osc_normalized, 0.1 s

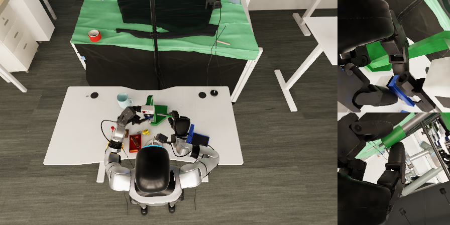R 331 -78 274, 84 35 -42, 48 -9 87, 16, tips 4 72 129, 2 96 125, -44 44 62. L 344 47 251, -12 -90 -42, -99 13 0, 17, tips 17 -69 128, 17 -90 131, -33 -36 59. Camera -162 -46 1157, 50 -2 -86, -5 -100 0

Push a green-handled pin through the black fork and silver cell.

[0.000, 0.000, 0.000, -0.003, -0.003, 0.000, 1.00, 0.000, 0.000, 0.000, 0.000, 0.000, 0.000, 0.000, 0.000, 0.000, 0.000, 0.000, 0.000, 0.000, 0.000, 0.000, 1.00, 0.000, 0.000, 0.000, 0.000, 0.000, 0.000, 0.000, 0.000, 0.000]
